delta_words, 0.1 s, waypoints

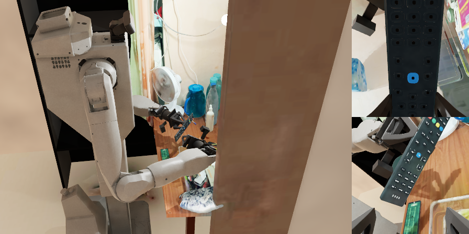R 68 1162 1490, -44 24 87, 79 57 25, 70. L 48 1162 1625, 75 1 -66, 17 96 21, 41. Camera 1330, 0 56 83, 100 0 0

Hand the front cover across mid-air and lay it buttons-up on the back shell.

R left 4 up 7 away 9 tipaway 5 cw 1 tipleft 6 open 1 L left 2 up 17 near 19 tipaway 4 cw 4 tipright 9 close 41
